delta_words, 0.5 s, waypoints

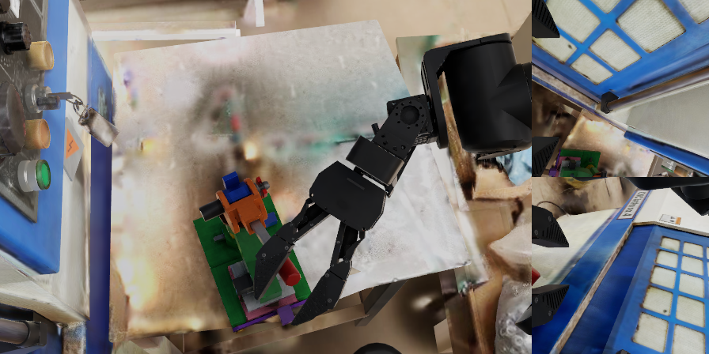R 17 755 142, -53 38 -76, -82 0 58, 46. L -209 511 -73, -32 84 44, 81 0 59, 108. Camera 1039, 0 93 37, 100 0 0

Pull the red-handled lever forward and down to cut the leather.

R right 2 down 12 near 5 tipaway 0 close 1 L open 1
